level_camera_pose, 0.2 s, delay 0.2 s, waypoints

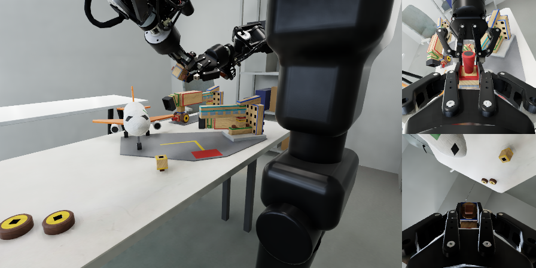R -46 32 724, -72 41 -56, 70 46 -55, 31. L -46 -1 696, 33 48 81, 69 47 -55, 32. Camera 296, 0 29 96, 100 0 0
R488508431428541444570546445031 L488500424533548581569547445032

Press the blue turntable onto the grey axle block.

R488508431429540442570546446000 L488500424537542583569547445000
